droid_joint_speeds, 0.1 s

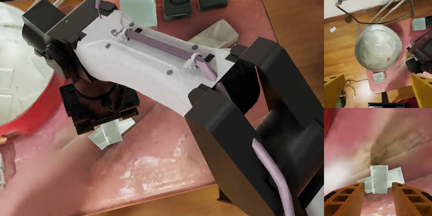R joints 48 126 98 -62 0 28, 278 85 30, 0 1 -100, 34 -94 0, 37. L joints 12 77 98 -84 6 11, 274 271 308, 47 0 -88, 0 -100 0, 94. Camera 0 0 701, 40 -1 -91, 0 -100 1

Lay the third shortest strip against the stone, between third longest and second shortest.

[-0.03, 0.05, -0.01, 0.02, 0.01, -0.09, 0.60, 0.00, 0.00, 0.00, 0.00, 0.00, 0.00, 0.00]
